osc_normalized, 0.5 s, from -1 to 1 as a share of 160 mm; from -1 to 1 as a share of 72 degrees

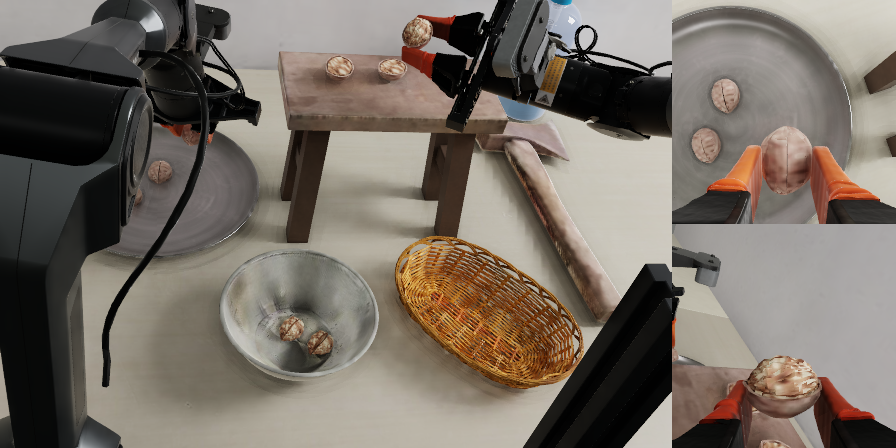R 424 -27 275, 49 87 -2, 78 -42 46, 36. L 419 212 147, 42 -15 -90, -29 -96 2, 28. Camera -263 201 704, 68 -18 -71, -11 -98 14

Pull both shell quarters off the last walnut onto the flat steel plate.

[0.001, 0.000, -0.002, 0.000, 0.003, 0.000, 0.42, 0.075, 0.080, -0.547, 0.039, 0.076, 0.073, 0.59]
